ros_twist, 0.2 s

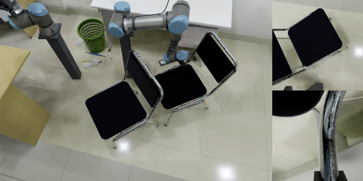R -107 -899 -236, 50 -50 -71, 76 64 9, 22. L -438 178 516, -17 -35 -92, -1 94 -35, 87. Camera -1128 -422 1146, 44 2 -90, -1 -100 -3

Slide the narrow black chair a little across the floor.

right_twist: {linear: {x: -0.020, y: -0.008, z: 0.016}, angular: {x: 0.00, y: -0.06, z: 0.01}}
right_gripper: {position: 0.000}
left_twist: {linear: {x: 0.000, y: 0.000, z: 0.000}, angular: {x: 0.00, y: 0.00, z: 0.00}}
left_gripper: {position: 0.087}
